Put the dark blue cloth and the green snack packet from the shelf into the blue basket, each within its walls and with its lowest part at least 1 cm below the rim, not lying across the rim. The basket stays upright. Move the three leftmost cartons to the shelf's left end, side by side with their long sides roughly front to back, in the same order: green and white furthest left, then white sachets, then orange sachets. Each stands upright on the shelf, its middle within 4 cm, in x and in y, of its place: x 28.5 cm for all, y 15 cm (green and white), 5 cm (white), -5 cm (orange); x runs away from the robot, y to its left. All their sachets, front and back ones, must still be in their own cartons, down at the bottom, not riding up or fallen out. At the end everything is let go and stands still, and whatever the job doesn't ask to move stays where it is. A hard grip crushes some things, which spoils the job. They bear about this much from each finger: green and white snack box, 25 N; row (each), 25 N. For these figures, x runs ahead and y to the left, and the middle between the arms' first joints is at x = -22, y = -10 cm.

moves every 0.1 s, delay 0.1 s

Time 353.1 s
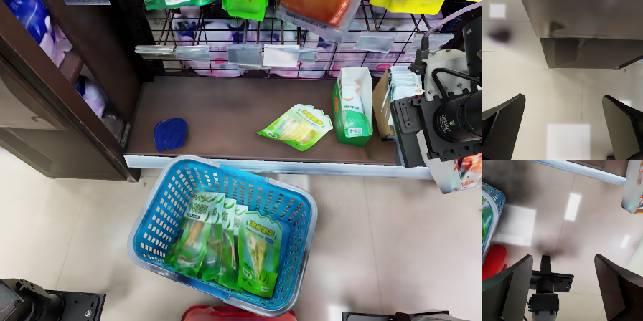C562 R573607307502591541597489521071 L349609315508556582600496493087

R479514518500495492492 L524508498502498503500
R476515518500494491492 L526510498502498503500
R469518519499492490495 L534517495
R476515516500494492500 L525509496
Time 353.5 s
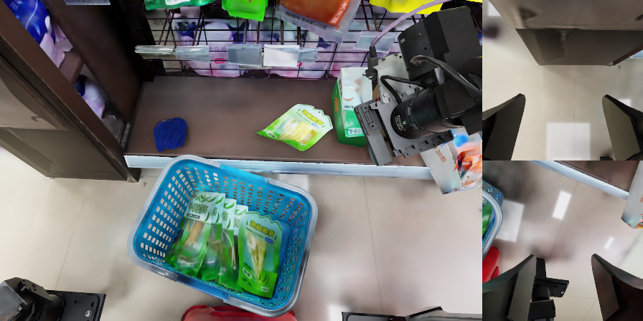C562 R564613311505592539593482532063 L359615313508557582600497493087

R477514517500494492491 L523508498502498502500
R476512518501493492491 L526510499501498502500
R468515520500491491495 L534517497
R474510518501493493500 L525510497501498502500
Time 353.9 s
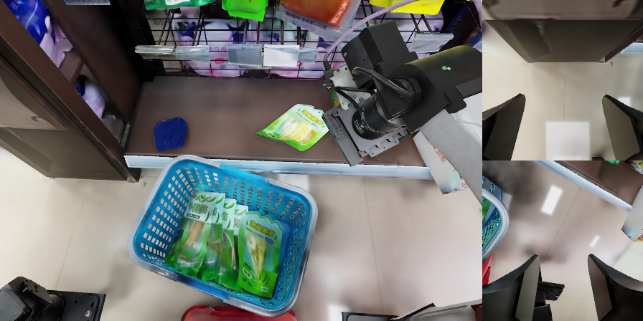C562 R555620315508593535588477542055 L370621312509558581600497491087

R475506520503492493492 L523506499502496502500
R474504520503491492492 L526505502501495502500
R466507523502488491495 L535509502501496501500
R473507519501490492500 L524504501501495501500
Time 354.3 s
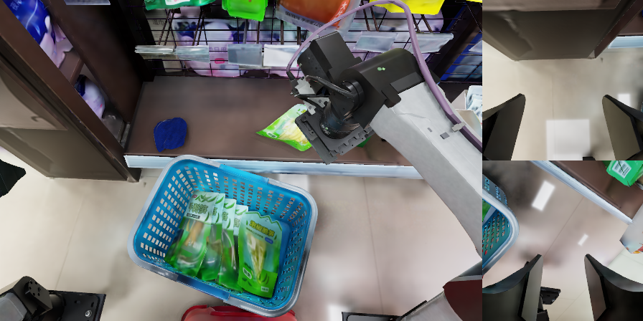C562 R545625320510593534582472550047 L382625311511559580599498488087

R475509517501490491491 L521503502502493501500
R475508517501489491491 L524502504501492501500
R468509520501486490495 L534504505501494501500
R475508514500488491500 L522500504502493501500
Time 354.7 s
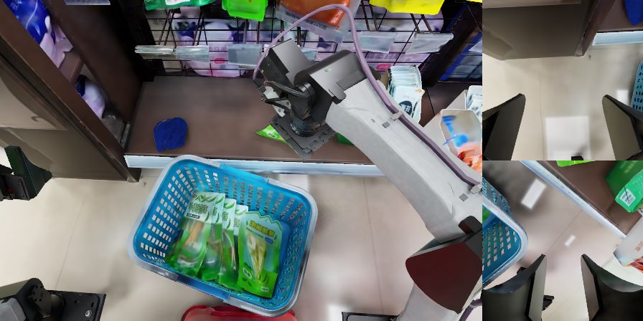C562 R535630325512593535574468559039 L394627311513561578599499485087

R480511512498489490493 L518500505503490501500
R482510513498489489493 L521501506503490501500
R477512516498488489500 L533502507503492500500
R485512507497489489500 L521500507503491500500
